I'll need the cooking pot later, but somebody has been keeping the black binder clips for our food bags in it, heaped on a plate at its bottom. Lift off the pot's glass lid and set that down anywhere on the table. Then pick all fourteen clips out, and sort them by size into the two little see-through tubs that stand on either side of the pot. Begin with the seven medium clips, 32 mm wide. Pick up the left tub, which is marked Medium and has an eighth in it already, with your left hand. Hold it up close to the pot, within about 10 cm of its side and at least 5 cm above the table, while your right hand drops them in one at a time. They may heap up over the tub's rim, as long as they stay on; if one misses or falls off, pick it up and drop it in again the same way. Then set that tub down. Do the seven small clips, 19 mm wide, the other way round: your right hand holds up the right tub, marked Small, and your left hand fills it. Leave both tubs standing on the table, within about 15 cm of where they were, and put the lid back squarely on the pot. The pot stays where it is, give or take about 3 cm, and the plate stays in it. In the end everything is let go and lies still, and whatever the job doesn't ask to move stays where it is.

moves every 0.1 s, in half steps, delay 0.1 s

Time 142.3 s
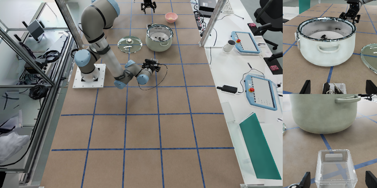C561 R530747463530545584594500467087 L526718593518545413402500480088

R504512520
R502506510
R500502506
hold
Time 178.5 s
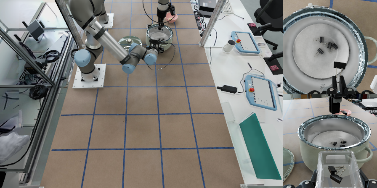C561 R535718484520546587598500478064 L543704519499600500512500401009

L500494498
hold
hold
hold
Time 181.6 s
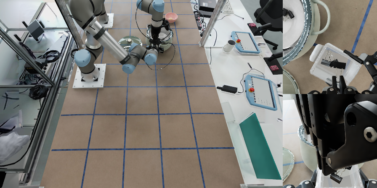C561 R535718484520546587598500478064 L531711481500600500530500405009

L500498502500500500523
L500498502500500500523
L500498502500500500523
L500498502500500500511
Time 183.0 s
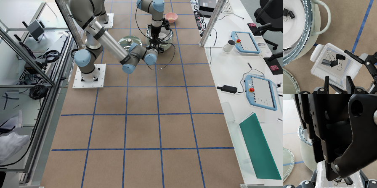C561 R535718484520546587598500478064 L531710482500600500530500405031

L636478771500400500500
L624480747500408500500
L590484692500430500500
L568488668500438500500
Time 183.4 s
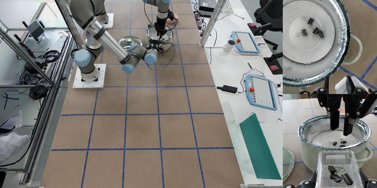C561 R535718484520546587598500478064 L544708505500600500557500418031

L543492611500460500500
L528496577500472500500
L515498544500484500500
L509500522500492500500
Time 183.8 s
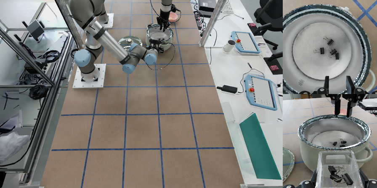C561 R535718484520546587598500478064 L550707520500600500572500430031

L504500510
L502500504
hold
hold
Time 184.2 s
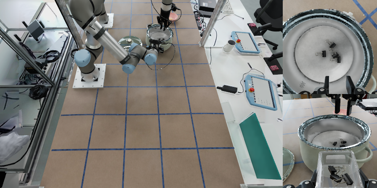C561 R535718484520546587598500478064 L551707522500600500573501432031

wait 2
L500510500500492500500
L502522502500482500500
L502532504500474500500
L504540506500468500500
L506546508500466500500
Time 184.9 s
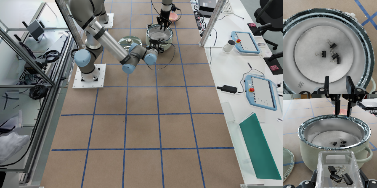C561 R535718484520546587598500478064 L551708523500600500577500437031

L506552508500464500500
L506552508500464500500
L506552508500462500500
L506552508500462500500
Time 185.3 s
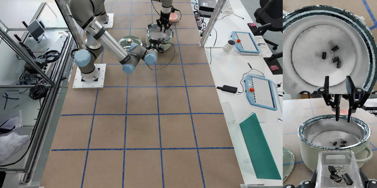C561 R535718484520546587598500478064 L551714524500600500586500449031

L506552508500462502500
L504552508500464502500
L504552508500464502500
L504552508500464502500
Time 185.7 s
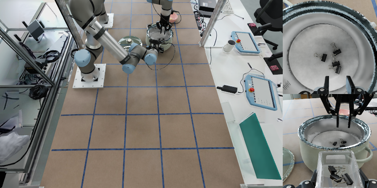C561 R535718484520546587598500478064 L552719524500600500593500463031

L504552508500462500500
L504554508500466500500
L504554506500470500500
L504554506500478502500
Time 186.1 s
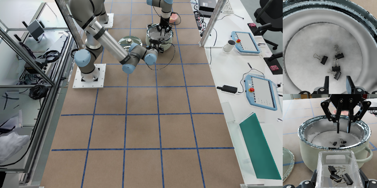C561 R535718484520546587598500478064 L553725525500600500597500477031

L502554504500484502500
L502554502500490502500
L500554502502494502500
L500548502
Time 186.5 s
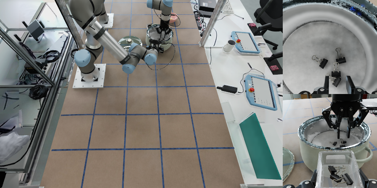C561 R535718484520546587598500478064 L553730526500600500599500485031

L500544502
L500540502
L498536500
L498534500
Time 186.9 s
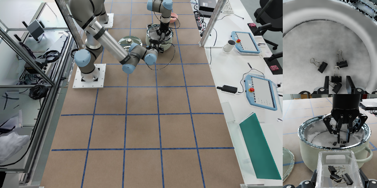C561 R535718484520546587598500478064 L553735526500600500599500486031

L498532500
L498526500
L498522500
L498516500
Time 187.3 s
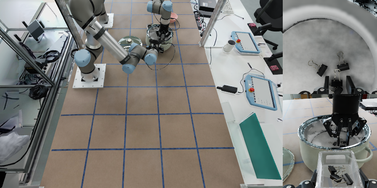C561 R535718484520546587598500478064 L553738526500600500599500486031

L498512500
L498510500500500500469
L498508500500500500469
L498506500500500500469
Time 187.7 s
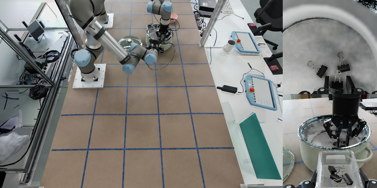C561 R535718484520546587598500478064 L553739526500600500599500486031

L500504500
L500502500500500500482
L500502500500500500482
L500502500500500500482
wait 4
L498480500
L498458500
L494428496500494502490
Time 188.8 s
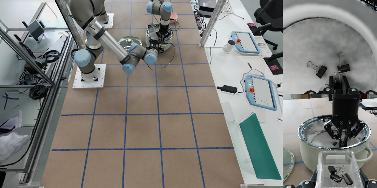C561 R535718484520546587598500478064 L553739526500600500599500486018

L492400492500488500490
L482382484500474498490
L471378477500462498490
L463378473500454498490
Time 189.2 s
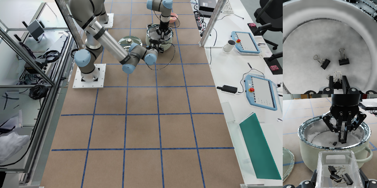C561 R535718484520546587598500478064 L552731525499600500600501491018

L457378469500448498490
L455380467500444498490
L453380467500442500490
L463406475498456500490
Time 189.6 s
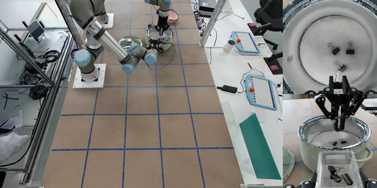C561 R535718484520546587598500478064 L547717522500600501599500511018

L476432483498470500490
L486456490498482498490
L494474494498492498490
L498482496
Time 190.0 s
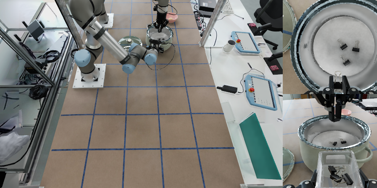C561 R535718484520546587598500478064 L543709519499600500597501526018

L500486498
L500490498
L500494500
L500496500
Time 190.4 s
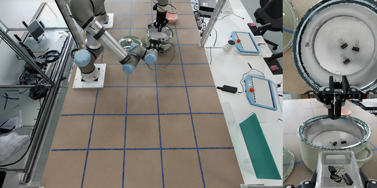C561 R535718484520546587598500478064 L543707519500600500596500527018

hold
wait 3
L500504494502498500490
L500506480502490500490
L497508460502480500490
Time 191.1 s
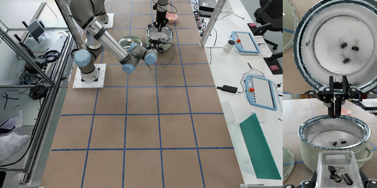C561 R535718484520546587598500478064 L543707519500600500596500527018

L493512436502468502490
L488516412500456502490
L481518392500448502490
L477522378500442500490
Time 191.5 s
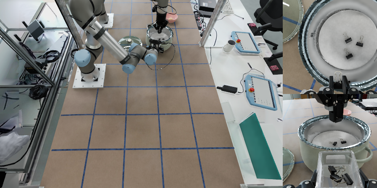C561 R535718484520546587598500478064 L542707512500600500592500538018

L471524373500440500490
L469524373500440500490
L467524383500444500490
L470522401500452502490
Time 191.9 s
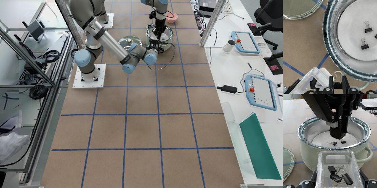C561 R535718484520546587598500478064 L539709497500600500581500559018

L476518425500464502490
L483514450500476502490
L489510470500486500490
L494508484500492500490
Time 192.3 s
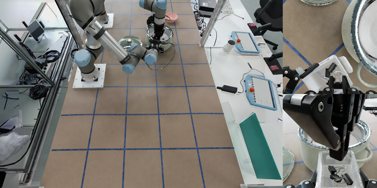C561 R535718484520546587598500478064 L536711487500600500570500572018

L498506492
L500506496
L500506498
L500506500
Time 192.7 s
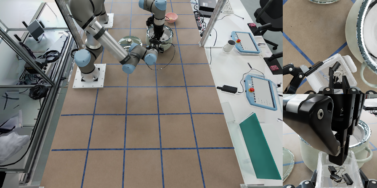C561 R535718484520546587598500478064 L536711486500600500568500573018

hold
hold
hold
hold
L500500502502500500514
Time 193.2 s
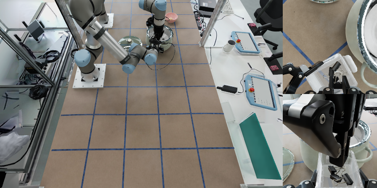C561 R535718484520546587598500478064 L536712486500600500568500573018

L500498500502500500514
L500496500500500500514
L500496500500500500514
L500496498500500500507
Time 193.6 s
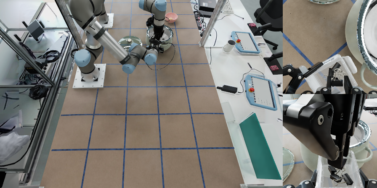C561 R535718484520546587598500478064 L536712486500600500568500573028

hold
L500496498
hold
hold
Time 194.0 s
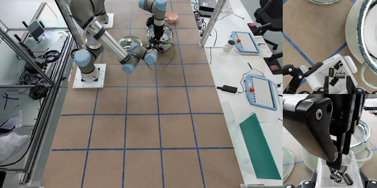C561 R535718484520546587598500478064 L536712486500600500568500573032

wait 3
L527502553500498500500
L574504668500492500500
L605510786500488500500
L594504762498488500500
L567502703498490500500
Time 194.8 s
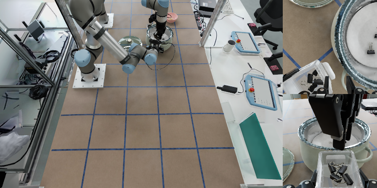C561 R535718484520546587598500478064 L543713501500600501566500575032

L546502675498492500500
L527500615
L516500580
L509498548
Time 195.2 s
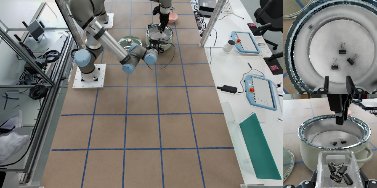C561 R535718484520546587598500478064 L550713524500600500563500577032

L505498526
L502496514
L500496506
L500496504
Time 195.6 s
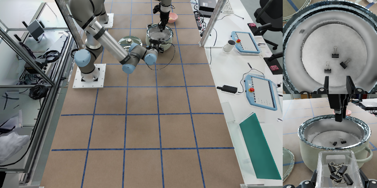C561 R535718484520546587598500478064 L551713528500600500563500578032

hold
hold
hold
hold
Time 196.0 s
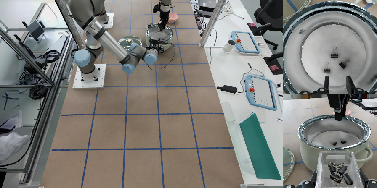C561 R535718484520546587598500478064 L551713529500600500563500578032

hold
L498512500
L496522500
L492534502502502500500
L490540504
L490546506502504500500
L490548506
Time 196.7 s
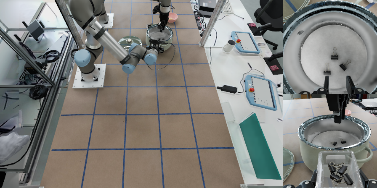C561 R535718484520546587598500478064 L550716529500600500563500578032

L490550508
L490550508500504500500
L490552508
L492552508
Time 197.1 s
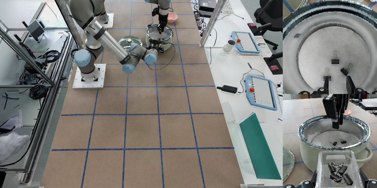C561 R535718484520546587598500478064 L549721529500600500564500577032

L492552506
L492552506500502502500
L494552506
L494552504
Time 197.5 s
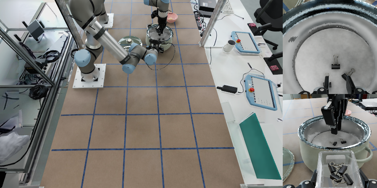C561 R535718484520546587598500478064 L548726530501600500565500576032

L496552504
L498552502
L498548502
L498544502
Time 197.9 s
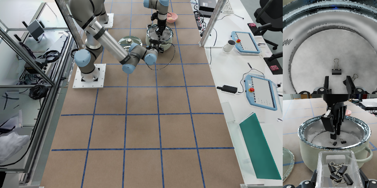C561 R535718484520546587598500478064 L547732531500600500565500576032

L498540502
L500538502
L500534502
L500532502
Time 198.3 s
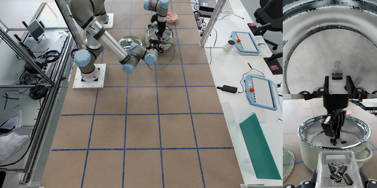C561 R535718484520546587598500478064 L547736531500600500565500576032

L500526500
L498522500
L498516500
L498512500
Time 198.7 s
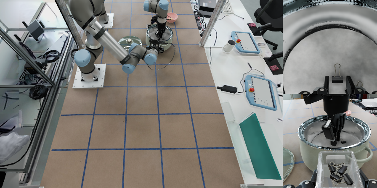C561 R535718484520546587598500478064 L547739531500600500565500576032

L498508500500502500468
L498508500500502500468
L500506500500502500468
L500504500
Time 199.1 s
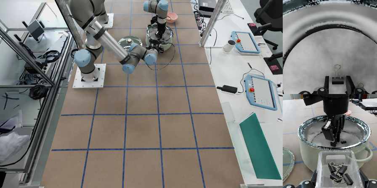C561 R535718484520546587598500478064 L547739531500600500566500576025

L500502500500500500482
L498502502500500502482
L498502502500500502482
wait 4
L500478500
L500456500
L498422492
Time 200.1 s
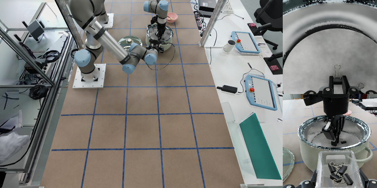C561 R535718484520546587598500478064 L547739531500600500566500575018

L498392484
L491366464
L483352446
L476342433
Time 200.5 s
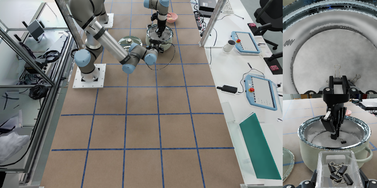C561 R535718484520546587598500478064 L547729529499600500566501575018

L474338425
L479372440
L485408458
L491444476
